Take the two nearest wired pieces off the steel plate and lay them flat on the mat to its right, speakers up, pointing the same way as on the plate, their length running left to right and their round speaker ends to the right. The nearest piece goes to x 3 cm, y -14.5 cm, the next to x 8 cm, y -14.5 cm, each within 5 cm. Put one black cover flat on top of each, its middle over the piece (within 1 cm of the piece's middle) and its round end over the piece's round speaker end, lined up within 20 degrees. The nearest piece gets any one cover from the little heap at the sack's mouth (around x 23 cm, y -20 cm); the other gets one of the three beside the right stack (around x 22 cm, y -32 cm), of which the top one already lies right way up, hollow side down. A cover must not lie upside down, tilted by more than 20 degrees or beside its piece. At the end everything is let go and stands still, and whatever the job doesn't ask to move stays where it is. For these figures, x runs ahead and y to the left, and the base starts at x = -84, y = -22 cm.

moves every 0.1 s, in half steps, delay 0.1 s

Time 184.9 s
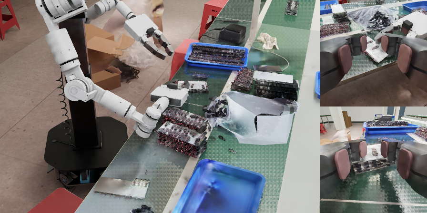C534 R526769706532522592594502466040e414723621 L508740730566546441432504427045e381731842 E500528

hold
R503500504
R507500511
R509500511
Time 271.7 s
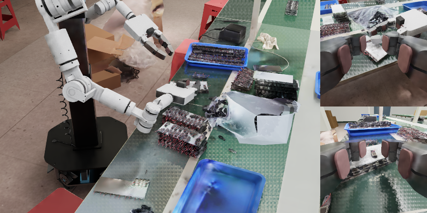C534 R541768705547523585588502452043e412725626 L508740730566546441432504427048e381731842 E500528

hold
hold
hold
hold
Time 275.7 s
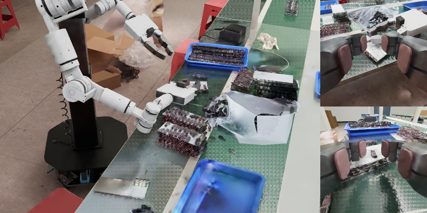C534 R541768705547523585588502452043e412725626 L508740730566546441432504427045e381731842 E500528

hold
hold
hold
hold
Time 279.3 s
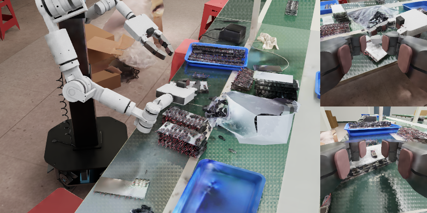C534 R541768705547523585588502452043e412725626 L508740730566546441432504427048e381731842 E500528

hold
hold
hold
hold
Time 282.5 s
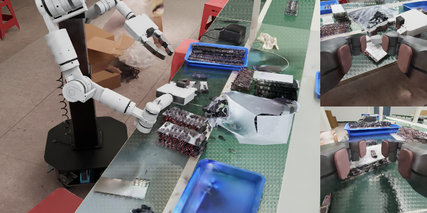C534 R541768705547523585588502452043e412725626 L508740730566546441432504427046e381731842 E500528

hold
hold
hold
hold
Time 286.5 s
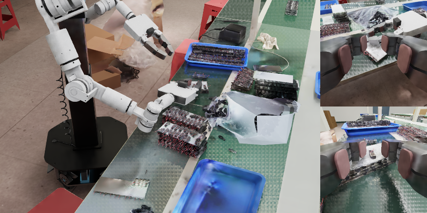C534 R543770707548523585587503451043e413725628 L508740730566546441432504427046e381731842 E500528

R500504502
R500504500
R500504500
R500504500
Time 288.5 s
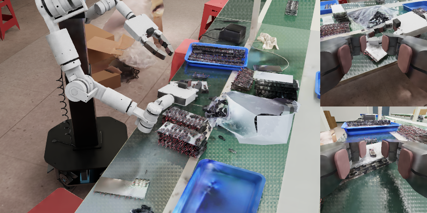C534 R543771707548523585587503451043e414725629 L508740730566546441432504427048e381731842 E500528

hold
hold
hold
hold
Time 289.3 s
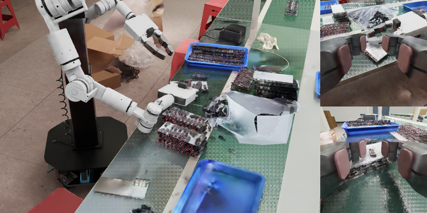C534 R543771707548523585587503451043e414725629 L508740730566546441432504427048e381731842 E500528

hold
hold
hold
hold
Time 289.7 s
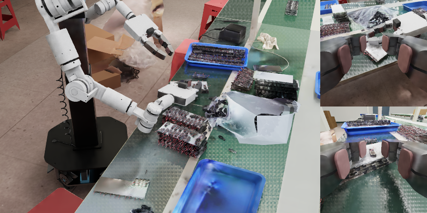C534 R543771707548523585587503451043e414725629 L508740730566546441432504427047e381731842 E500528

hold
hold
hold
hold
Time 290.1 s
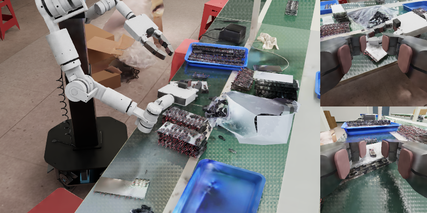C534 R543771707548523585587503451043e414725629 L508740730566546441432504427047e381731842 E500528

hold
hold
hold
hold
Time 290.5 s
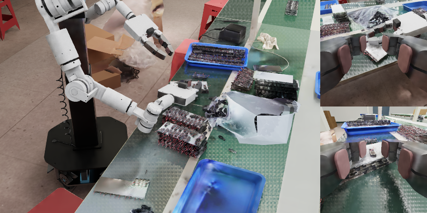C534 R543771707548523585587503451043e414725629 L508740730566546441432504427047e381731842 E500528

hold
hold
hold
hold
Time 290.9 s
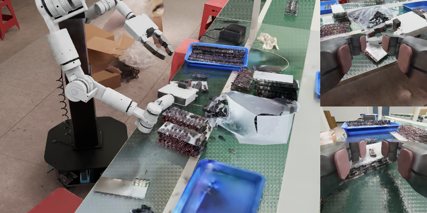C534 R543771707548523585587503451043e414725629 L508740730566546441432504427047e381731842 E500528

hold
hold
hold
hold
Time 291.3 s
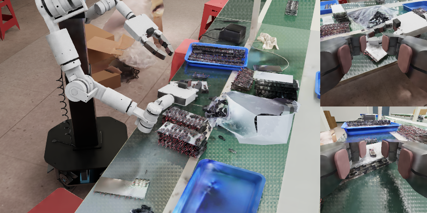C534 R543771707548523585587503451043e414725629 L508740730566546441432504427047e381731842 E500528

hold
hold
hold
hold
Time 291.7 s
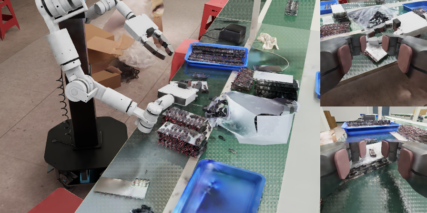C534 R543771707548523585587503451043e414725629 L508740730566546441432504427046e381731842 E500528

hold
hold
hold
hold
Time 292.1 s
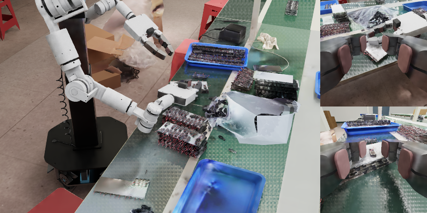C534 R543771707548523585587503451043e414725629 L508740730566546441432504427046e381731842 E500528

hold
hold
hold
hold
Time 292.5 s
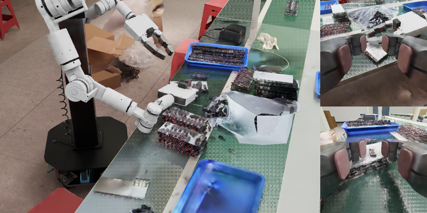C534 R543771707548523585587503451043e414725629 L508740730566546441432504427046e381731842 E500528

hold
hold
hold
hold
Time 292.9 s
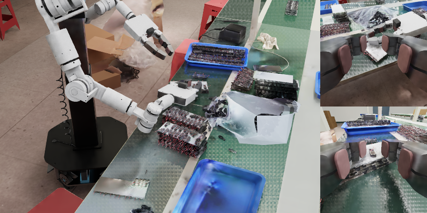C534 R543771707548523585587503451043e414725629 L508740730566546441432504427045e381731842 E500528

hold
hold
hold
hold
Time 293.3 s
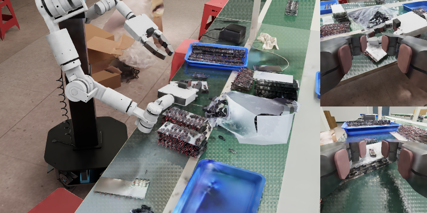C534 R543771707548523585587503451043e414725629 L508740730566546441432504427045e381731842 E500528

hold
hold
hold
hold
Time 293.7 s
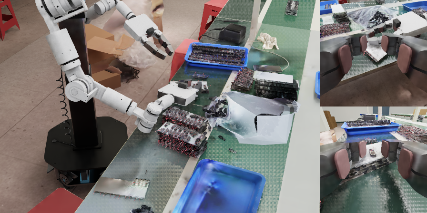C534 R543771707548523585587503451043e414725629 L508740730566546441432504427045e381731842 E500528

hold
hold
hold
hold
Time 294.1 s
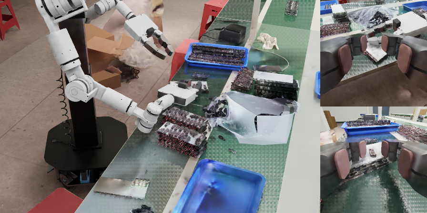C534 R543771707548523585587503451043e414725629 L508740730566546441432504427045e381731842 E500528

hold
hold
hold
hold
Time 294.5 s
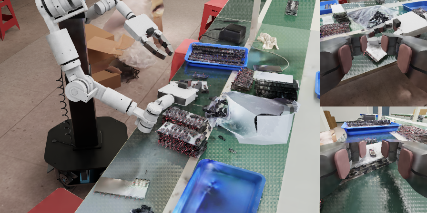C534 R543771707548523585587503451043e414725629 L508740730566546441432504427045e381731842 E500528

hold
hold
hold
hold
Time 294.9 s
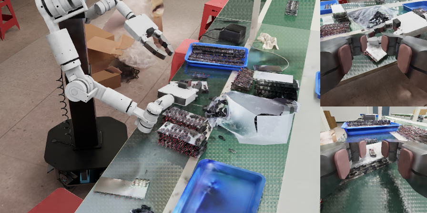C534 R543771707548523585587503451043e414725629 L508740730566546441432504427046e381731842 E500528

hold
hold
hold
hold
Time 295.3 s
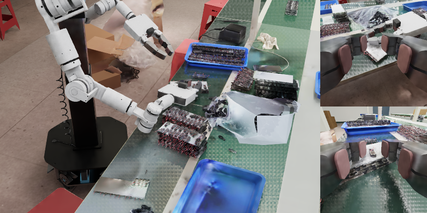C534 R543771707548523585587503451043e414725629 L508740730566546441432504427046e381731842 E500528

hold
hold
hold
hold
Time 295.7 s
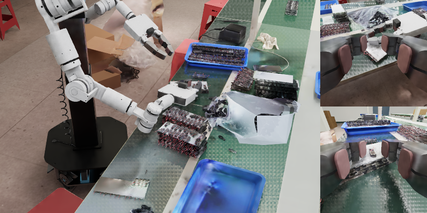C534 R543771707548523585587503451043e414725629 L508740730566546441432504427046e381731842 E500528

hold
hold
hold
hold
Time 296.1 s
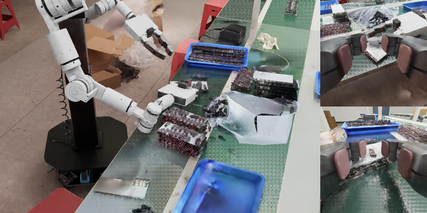C534 R543771707548523585587503451043e414725629 L508740730566546441432504427046e381731842 E500528

hold
hold
hold
hold
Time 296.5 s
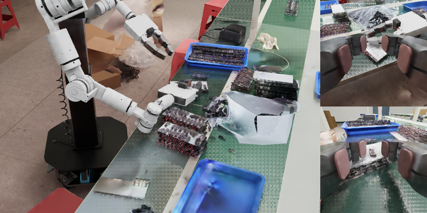C534 R543771707548523585587503451043e414725629 L508740730566546441432504427047e381731842 E500528

hold
hold
hold
hold
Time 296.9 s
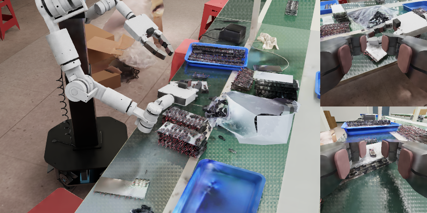C534 R543771707548523585587503451043e414725629 L508740730566546441432504427047e381731842 E500528

hold
hold
hold
hold
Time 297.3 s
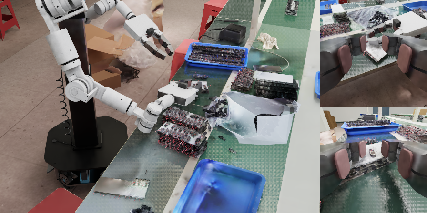C534 R543771707548523585587503451043e414725629 L508740730566546441432504427047e381731842 E500528

hold
hold
hold
hold
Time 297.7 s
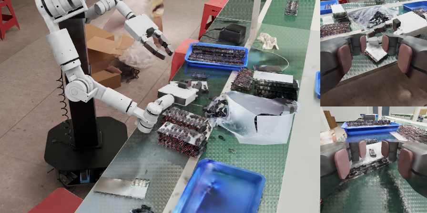C534 R543771707548523585587503451043e414725629 L508740730566546441432504427048e381731842 E500528

hold
hold
hold
hold
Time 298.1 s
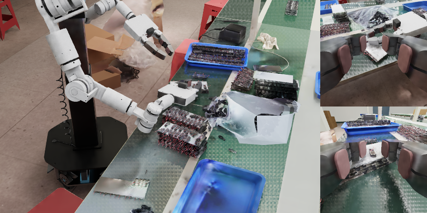C534 R543771707548523585587503451043e414725629 L508740730566546441432504427048e381731842 E500528

hold
hold
hold
hold
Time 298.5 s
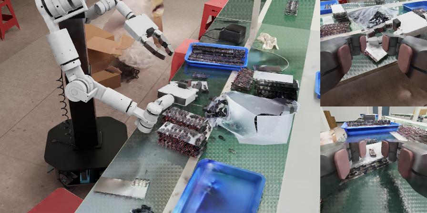C534 R543771707548523585587503451043e414725629 L508740730566546441432504427048e381731842 E500528

hold
hold
hold
hold
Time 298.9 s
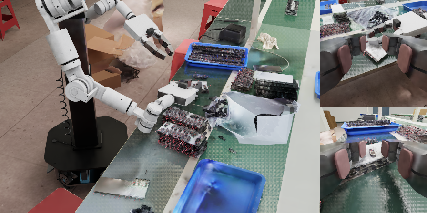C534 R543771707548523585587503451043e414725629 L508740730566546441432504427048e381731842 E500528

hold
hold
hold
hold
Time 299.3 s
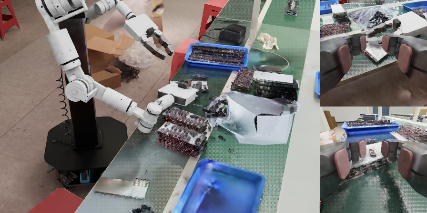C534 R543771707548523585587503451043e414725629 L508740730566546441432504427047e381731842 E500528

hold
hold
hold
R500502500500500500477
